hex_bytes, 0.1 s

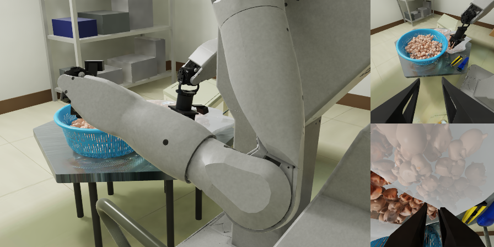R -25 545 1302, -16 98 -11, 57 0 -82, 22. L -221 331 952, 2 53 85, 100 0 -2, 46. Camera 571, 0 36 93, 100 1 0

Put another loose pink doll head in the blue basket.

7DF7F47A5800800800D0B800800800800800800799
